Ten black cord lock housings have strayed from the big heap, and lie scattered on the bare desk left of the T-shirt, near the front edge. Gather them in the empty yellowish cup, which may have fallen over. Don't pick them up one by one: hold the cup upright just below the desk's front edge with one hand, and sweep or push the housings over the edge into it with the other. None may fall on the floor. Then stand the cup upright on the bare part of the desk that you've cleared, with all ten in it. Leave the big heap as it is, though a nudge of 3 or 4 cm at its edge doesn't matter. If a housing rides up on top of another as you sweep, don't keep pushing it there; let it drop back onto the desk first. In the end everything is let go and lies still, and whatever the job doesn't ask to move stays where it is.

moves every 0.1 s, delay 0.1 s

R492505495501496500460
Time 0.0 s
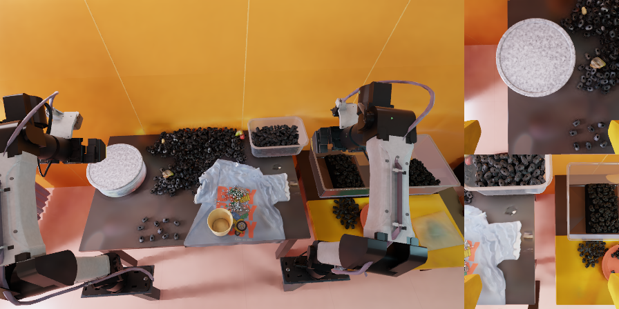C556 R574646359497588547600500506094 L397645350498588548600501504094

R483510490501492500460
R473514484502487501460
R466513481504483501473
R467512483504484502484
R466513483504483502500
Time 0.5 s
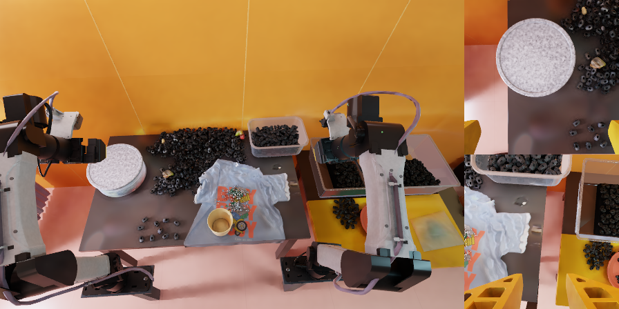C556 R565653353491588547598499521028 L397645350498588548600501504094

R464516482504482502500
R466516482503483502500
R465515481503483503500
R464516481503482503500
R466516481502483503500
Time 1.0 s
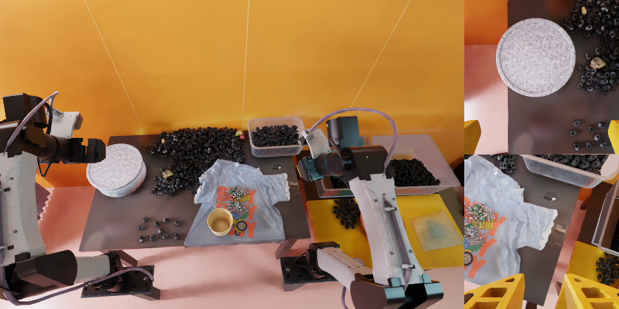C556 R552660346479586547590499543028 L397645350498588548600501504094

R466516480502483503500
R465517480502483503500
R467516481502484503500
R468516481502485502500
R467517480502486502500
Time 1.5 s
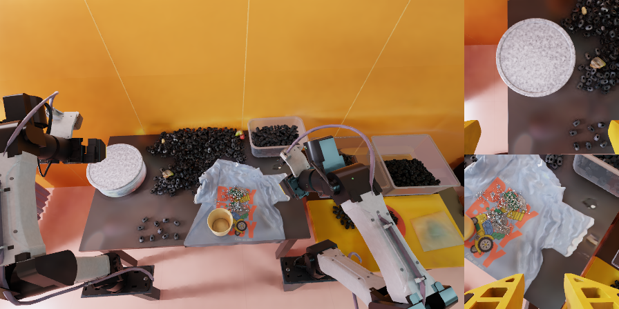C556 R538667338466584543576498564028 L397645350498588548600501504094

R470517481501488502500
R471518481501488502500
R470518482501488502500
R473518482501488501500
R473518482501488501500
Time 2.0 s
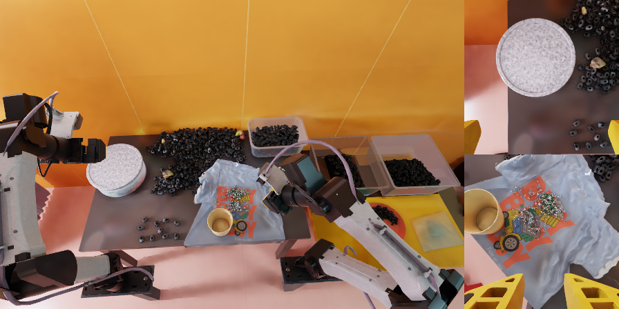C556 R525675330455582535559497581028 L397645350498588548600501504094

R471518481502487501500
R472517481501488501500
R472519481501488501500
R471520481501488501500
R473520482501488500500
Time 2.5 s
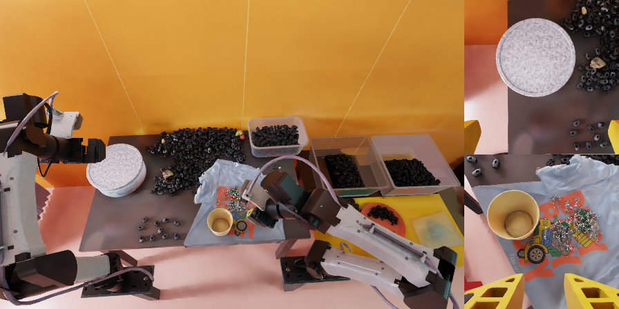C556 R512681322445579528540495592028 L397645350498588548600501504094

R476520483500489499500
R478518484500490499500
R481516485501490499500
R484513488501491500500
R488510491501493500500
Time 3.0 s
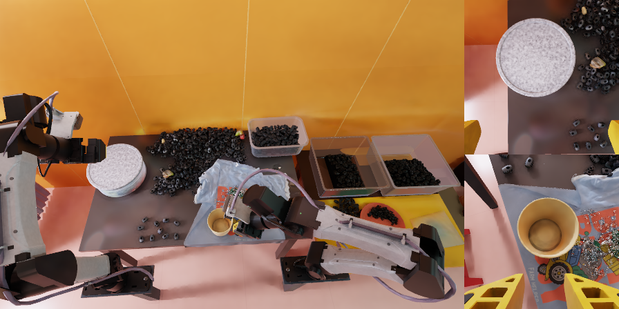C556 R502688316442579520525494597028 L397645350498588548600501504094

R490509492501494499500
R491507492501495499500
R492507493501495500500
R493507494500496500500
R493507494500496500500
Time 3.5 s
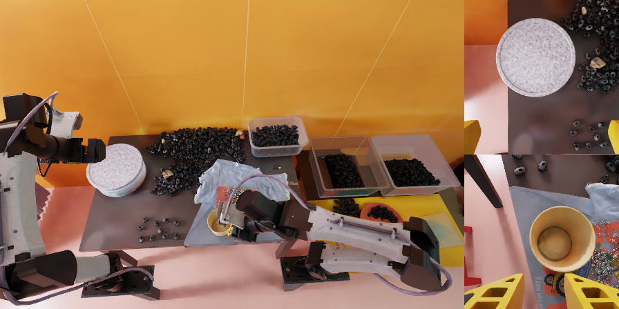C556 R498690314441579518520492598028 L397645350498588548600501504094

R493507493500495499500
R494506493500496499500
R496505495500497500500
R497502496
R498502497
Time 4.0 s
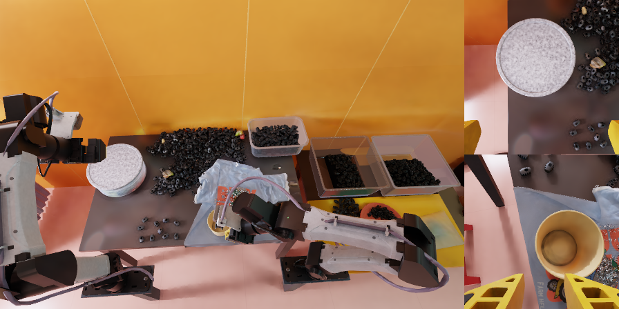C556 R497691313441579516516492598028 L397645350498588548600501504094

R499502497
R499502497
R499502497
R499501497
R499501498
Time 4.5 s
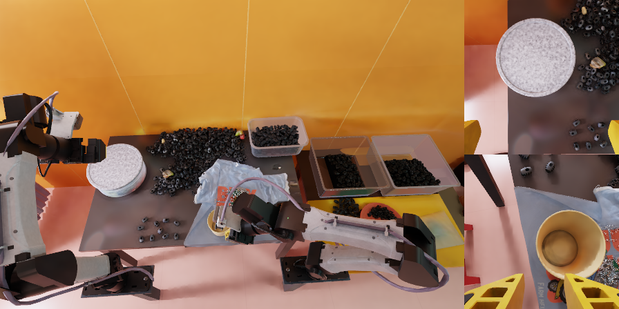C556 R497692312441579516516492598028 L397645350498588548600501504094

hold
hold
hold
R498503500500496500500
R496507501500492500500
R494513502501487500500
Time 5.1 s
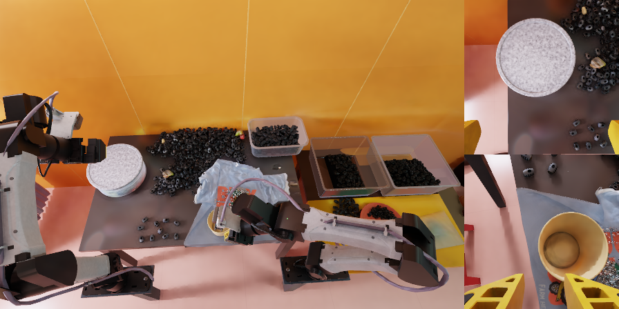C556 R495693312440579514512492599028 L397645350498588548600501504094

R493517504501483501500
R491519503500484500500
R490520501500487500500
R493513500500492500500
R494511501499496500500
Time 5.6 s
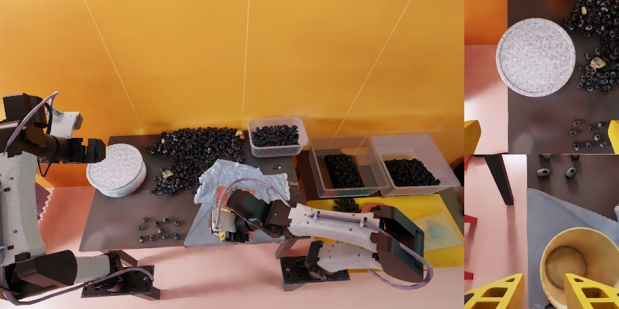C556 R491700312438578504495491599028 L397645350498588548600501504094

R493509502
R493511503
R496511502
R498510502
R498509501
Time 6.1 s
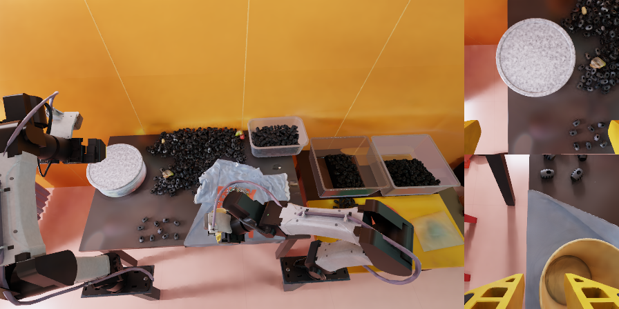C556 R488704313437578503494490599028 L397645350498588548600501504094

R499508501
R500508501
R500508500
R501506500
R501504500
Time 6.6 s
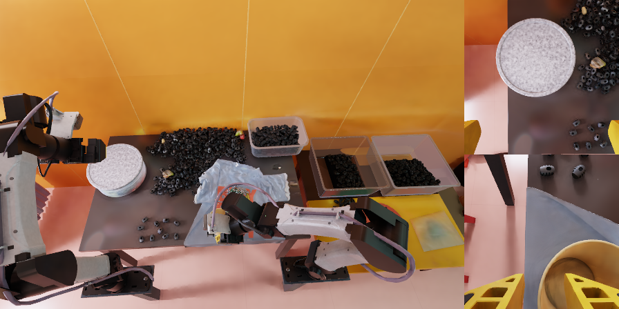C556 R488707313437578503494491599028 L397645350498588548600501504094

hold
hold
hold
R500502500499501500472 L504505497498501499460
R499502500500501500472 L507510495497501498460
R500501500499501500492 L513518490494502497460
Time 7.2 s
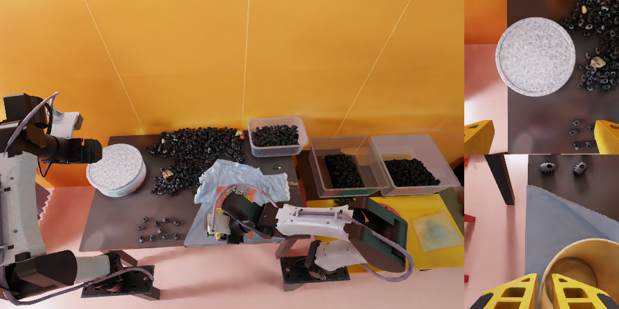C556 R487707313437578503494490599005 L397647349498589546600500504055

L518522486493502496460
L522525482493502495463
L523527481492502494483
L517517487495501495500
R501489500 L518518488495501495500
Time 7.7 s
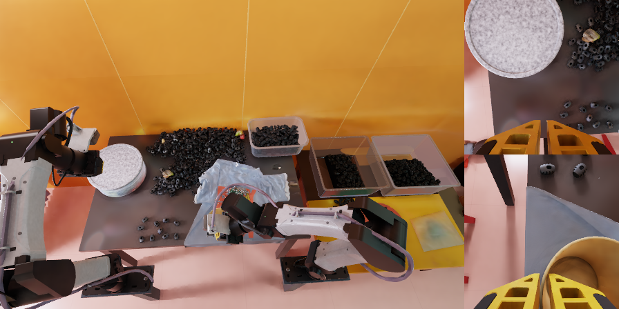C556 R487707313437578503494491599005 L405659343504594534600496499003

R501477500 L522522486494501494500
R499476501 L518516489496501494500
R485468496502500503496 L517515491496500494500
R473459491504500505496 L519516490496501494500
R469455490504500507496 L520517490496501494500
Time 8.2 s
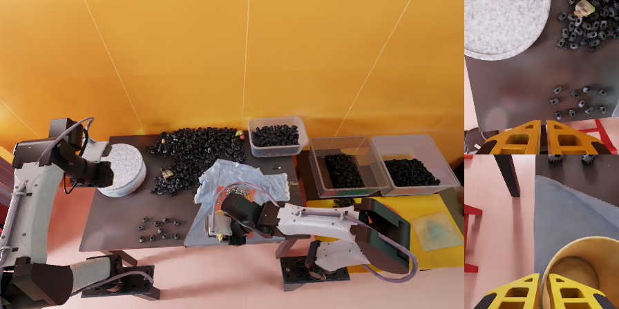C556 R488703309442581500492494599005 L411668337509597523600491497003

R466465489505503506496 L519516491496500494500
R465477485504504504496 L518516492497500493500
R462485481504504503496 L519517491496500493500
R470486491504505504496 L515511494498500494500
R468483491504505505496 L516511494498500494500
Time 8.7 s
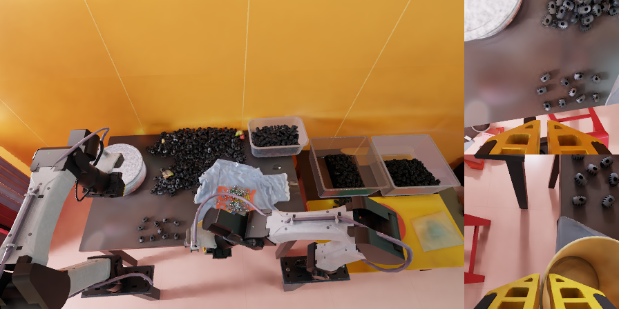C556 R477700299441581500490493599005 L416677333515598514599486496003

R464482488504505505496 L518513493497501494500
R457482481504503506496 L520517490495501494500
R467483489504504506496 L516511493497500494500
R467483489504504505496 L515512493497500494500
R463484486504504505496 L517514493497500494500
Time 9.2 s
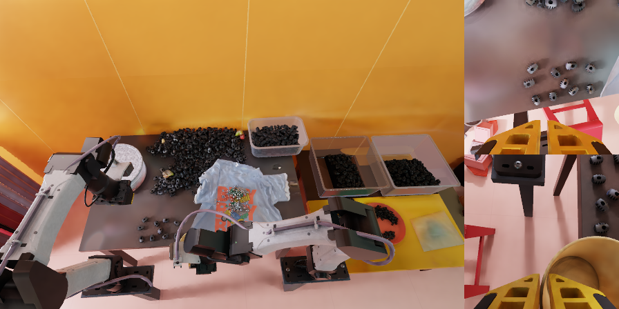C556 R467700291441581502491491599005 L421683329519598507598482495003

R457485479504503505496 L520518490495501493500
R468486487503504505496 L516511493497500494500
R473497493503504505496 L515511494496499494500
R475508495503504506496 L516513494496500494500
R474517493503503505496 L517515492495500494500
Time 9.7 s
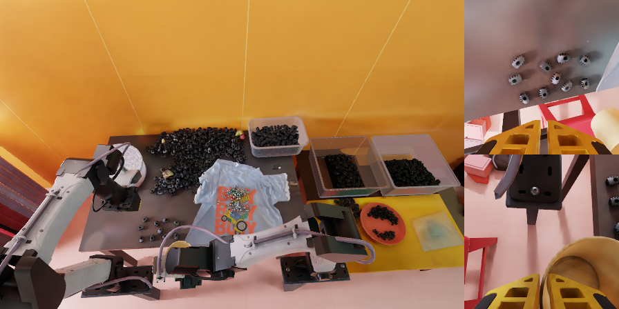C556 R457703283439579504492489599005 L426690326523597500597477494003

R482525496503502503496 L516513493495500494500
R489529501503502502496 L514511495496499495500
R496535504503502501496 L513510496496499495500
R501528504503502499496 L511506497497499496500
R502530504503502499496 L508503499498499496500
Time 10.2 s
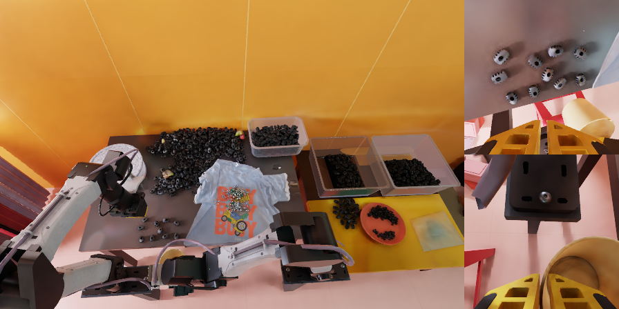C556 R453717281438579504492489599005 L430695323526597494596474494003

R498526503503502501496 L506500500500499497500
R499528503503501501496 L505500501500499497500
R502527503 L505500501
R501519503 L505500501
R499513503 L504500500
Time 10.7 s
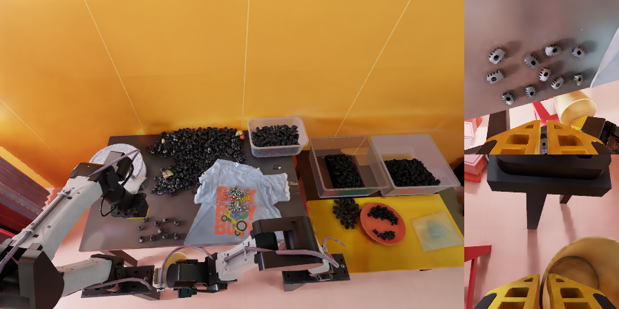C556 R453728281438578505493488599005 L430695323527596494596473495003

R499511503 L503500500
R499510503 L502499500
R499509503
R499508503
R498507503
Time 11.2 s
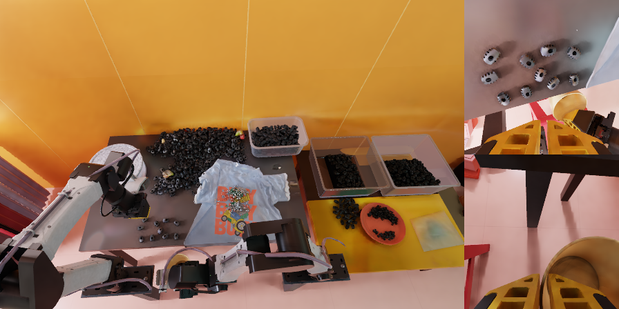C556 R453732281437578505493488599005 L431695323529596494596471496003

R499508503
R499506503
R499503503
R498500503
R498499503
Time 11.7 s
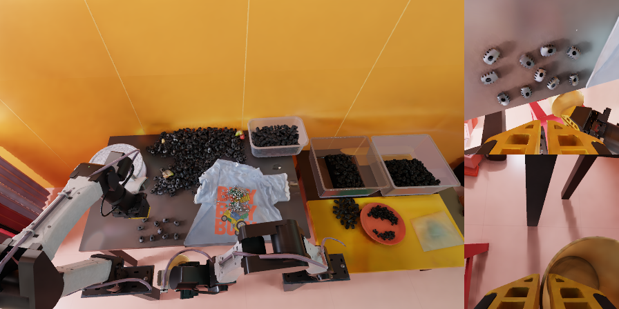C556 R453735281438578505493488599005 L431695323529596494596471496003

R498499503
R498499502
hold
hold
hold
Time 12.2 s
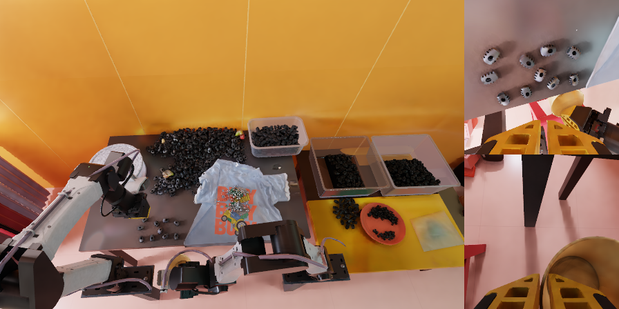C556 R453735282437578507494486599005 L431695323529596494596471496003

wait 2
R498499500
hold
R499499500
R498498500
R499498500
R495500507 L504506504500502497500
R491501513 L508512508499503494500
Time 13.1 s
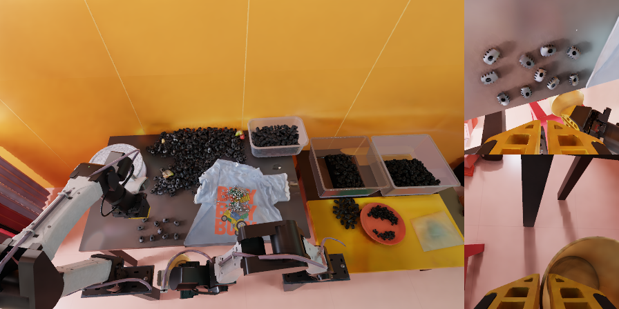C556 R453735282437578507493485599005 L431695323529596495596471495003

R485502518 L515522512498506488500
R479500522499498501496 L520530512495509483500
R474498517498494501496 L523533513495510480500
R473498509498489501496 L524533514495511478500
R480498503498490500496 L518522507497508483500
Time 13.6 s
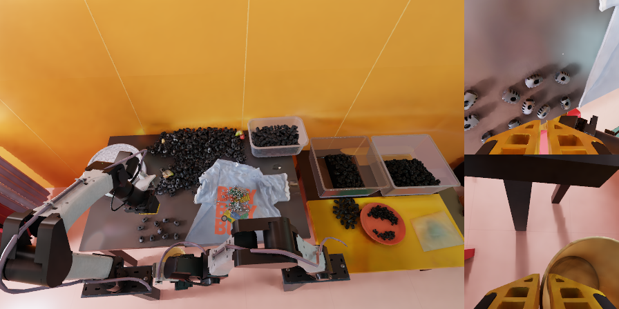C556 R446736289437577506491485598005 L438706331544589490588455488003

R484498500498490500496 L517520506497508483500
R485498500498491500496 L517518508498507483500
R486498502499493501496 L515520509497506484500
R490498502499495501496 L511517507499504487500
R495498502498497500496 L507514506501503491500
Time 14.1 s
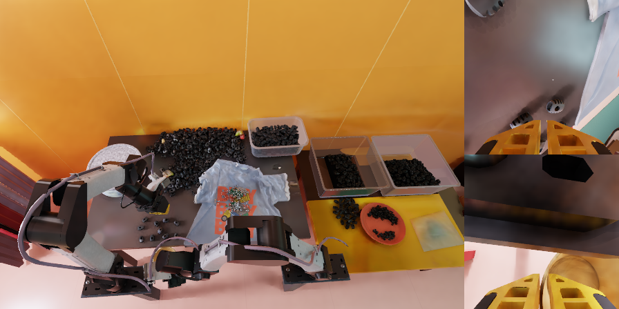C556 R441736288436577500481484597005 L444715334557580482578440483003

R496498502 L504514503500502493500
R496498503 L502514500499501495500
R496498504 L501510498498500496500
R497498504 L500509497498500497500
R498499503 L500510498499500497500
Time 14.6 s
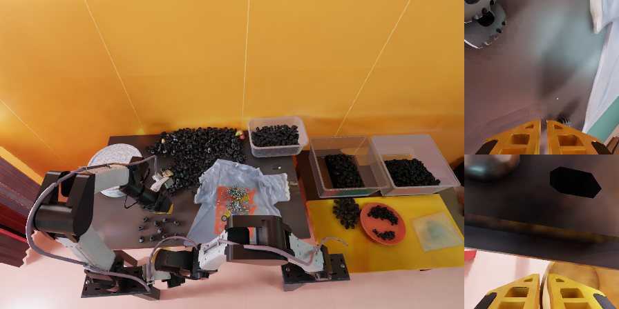C556 R440736289436577498480485597005 L445719336560578483576438480003

R498499501 L499510497498500497500
L499511497498499497500
L499511497498499497500
L499510497498499498500
L499507497498499498500
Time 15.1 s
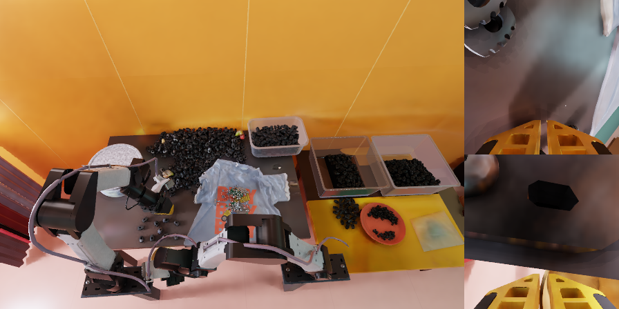C556 R440735289436577497479486597005 L446722336560578483575437480003

L499505497
L499505497498499498500
L498505497497499498500
L498505497
L498505497
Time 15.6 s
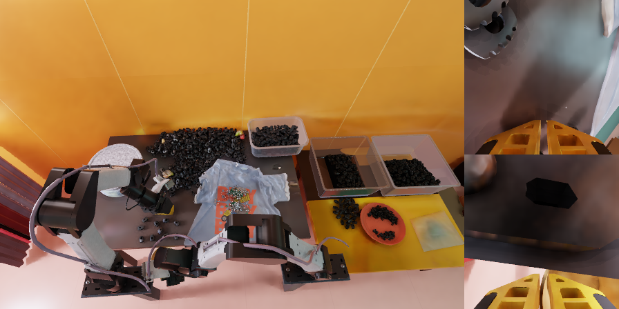C556 R440736289436577497479486597005 L446722336562576483574435481003

L498505497
L498505497
L497505497
L497505497500501503500
L497505497500501503500
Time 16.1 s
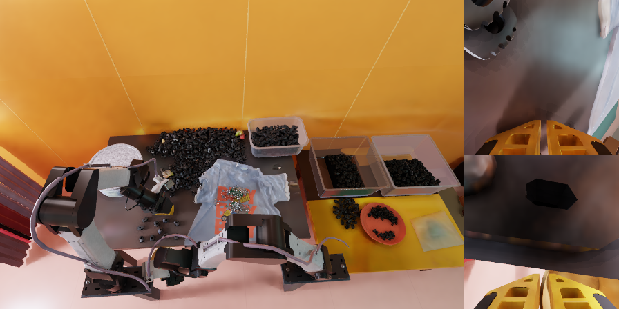C556 R440735289436577497479486597005 L446722336564575483573434482003

L497505497499501503500
L497505497499501503500
R500497501 L497501497499501503500
R499494502501499500496 L497498497499501503500
R498494502 L497498491500499503500
R497493501 L497498485500498503500
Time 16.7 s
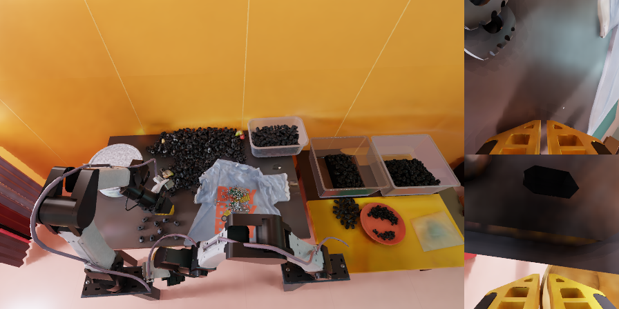C556 R440736289438578498479486597005 L446722335564575483572433482003

R497493500 L498498480500496503500
R498493500 L499498481500495503500
R497493500 L500498479500495503500
R497493500 L500498478499495503500
R497493500 L501499477499497503500
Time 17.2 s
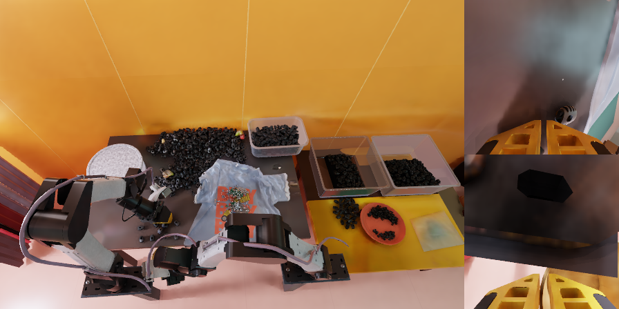C556 R440736289437578498479486597005 L446722326564575486574434485003

R498494500 L501499477499499503500
R498494499 L502499476500501503500
R498495499 L502499476500502502500
R498494500 L501498476500505502500
R499495499 L500498476500506502500
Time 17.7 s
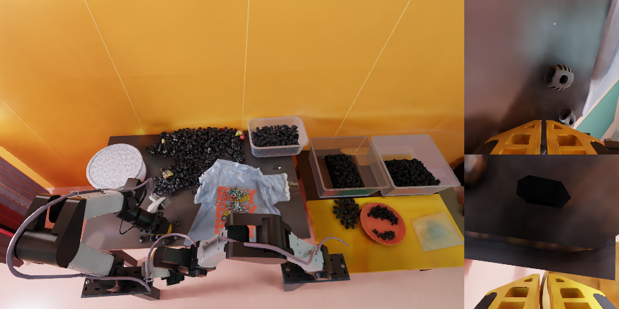C556 R440736289437578498479486597005 L446722316564575484574434484003

R498495500 L500498475501509502500
R499495499 L499499474502512502500
R499497499 L499499479502511501500
L499499484503510501500
L499498489503507501500
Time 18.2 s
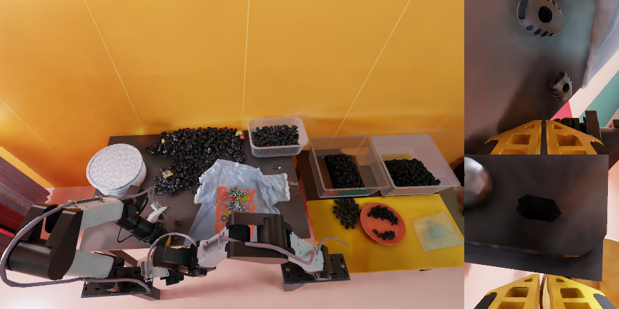C556 R439734289437577498479486597005 L447722308562575477572434477002

L498498492502504502500
L498486497502502502500
L498473499502501502500
L494464514506497506500
L491460532510493510500
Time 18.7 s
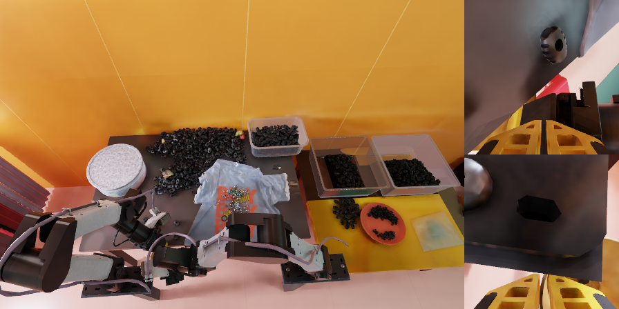C556 R439734289437577498479486597005 L444717302557577471574437478002

L492468532510493510500
L487470532508489513500
L483470530506486515500
L485472530507487513500
L486474528507488512500
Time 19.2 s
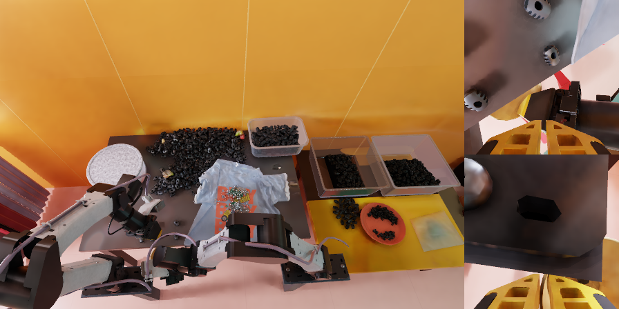C556 R439734289437577498479486597005 L440707312546587481585451481002

L486475523506489511500
L487475523507489510500
L489477521507490509500
L492479518506492507500
L493480516506492506500
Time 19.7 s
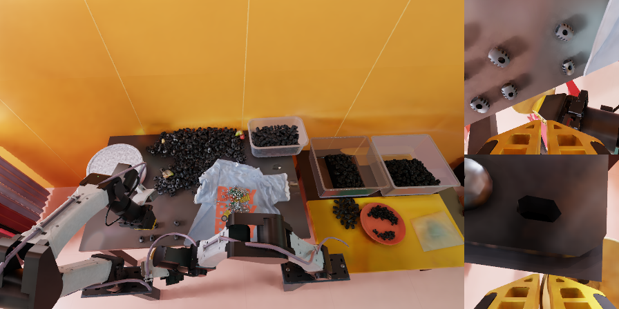C556 R439734289437577498479486597005 L435702317535593487592463488002

L494481514505493504500
L495482513505493504500
L495482513505494504500
L495482514505494504500
L496483513505494503500
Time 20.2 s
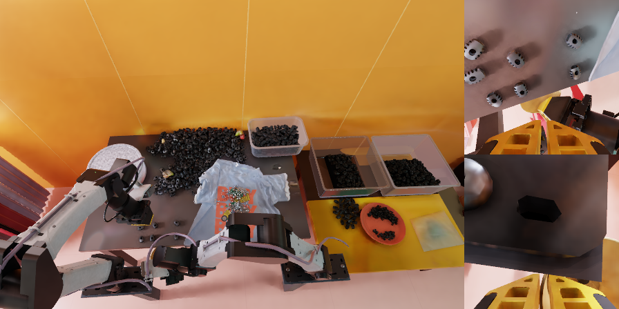C556 R439734289437577498479486597005 L433699319530595490595469492002

L497485511505495502500
L499487508504496501500
L499487507504497500500
L500487507504497500500
L500487508504497500500
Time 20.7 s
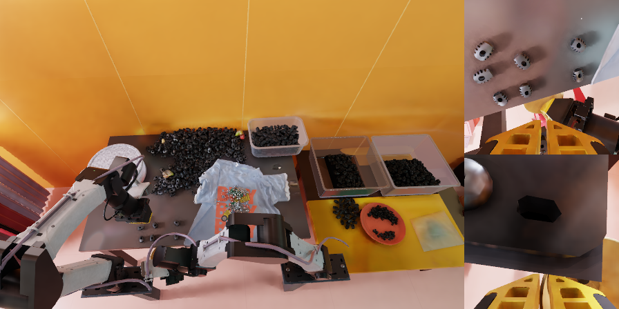C556 R439734289437577498479486597005 L432698320528596491596471493002

L501489507504497500500
L500493503502498500500
L500496501
hold
hold
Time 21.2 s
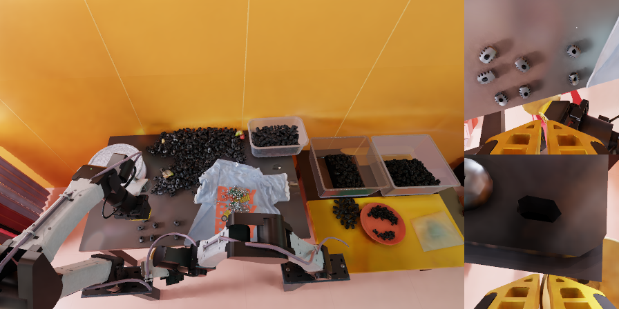C556 R439734289437577498479486597005 L432696322528596494596472495002

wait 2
R496500500 L497508508503500496500
R492501500 L494515516506500493500
R492501501 L494527521508501488500
R493501501 L496536516506503485500
R493501501 L499535510504505485500
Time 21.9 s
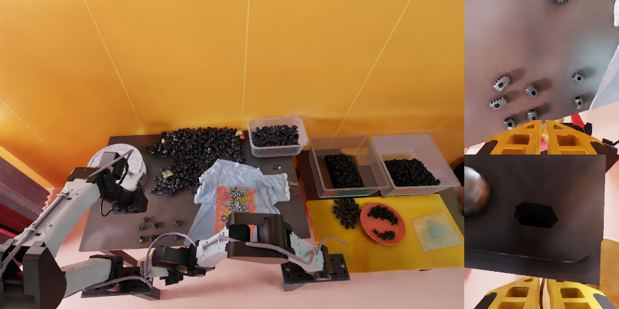C556 R439734289437578497479487597005 L428701332534594508594466497002

R493501501 L502534510505506483500
R493501500 L502535513507506482500
R493501500 L503533509505506483500
R495502501 L507533501503506486500
R497502502 L509534498503506488500
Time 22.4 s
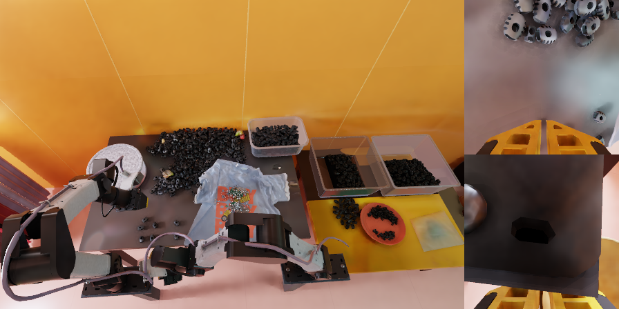C556 R438734289437577497479487597005 L424713341548586518588453491002

R499502501 L509530492500505491500
R499502501 L509524488498504493500
L510520477495498494500
L510520468493493495500
L512518461490488495500
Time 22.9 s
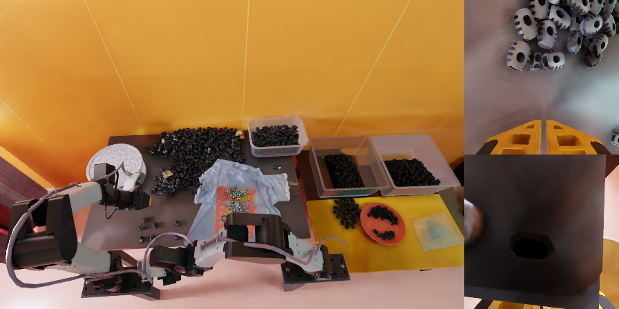C556 R437734289436577497479486597005 L425718344552581526585450484002

L512517460487485494500
L512517462483485492500
L512510474486487492500
L512506480488489491500
L514506479488491490500
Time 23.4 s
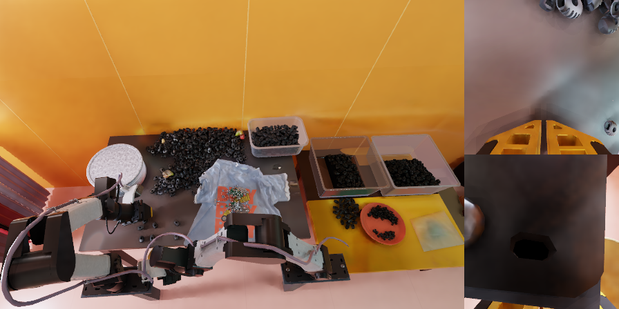C556 R437734289436577497478486597005 L427721334552582524583444508002

L516505478487493488500
L517504477487494487500
L518504474489495489500
L519505472491496491500
L519504472494498493500
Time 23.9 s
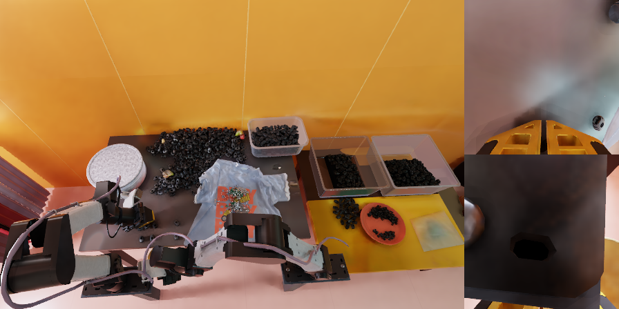C556 R437734289436577497478486597005 L431722329557579522576439521002

L518505473495499494500
L518505473496502495500
L518505472496504496500
L518505470497507496500
L518505468496509497500
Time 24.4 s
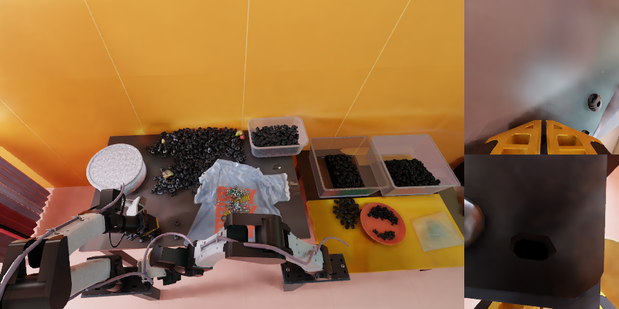C556 R437734289436577497478486597005 L436721322559578520575437521003

L517505467496512497500
L516505468496514497500
L514505470497516497500
L513505471498517497500
L512504472499518497500
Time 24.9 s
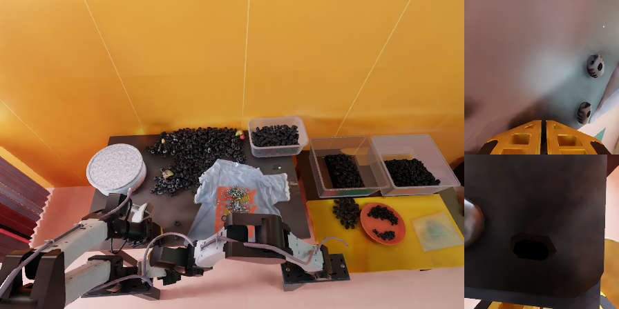C556 R437734289436577497478486597005 L440722314561579509578438512003

L511504472499519497500
L509504476499515497500
L506504481499510497500
L504493486499507498500
L504483487498505498500
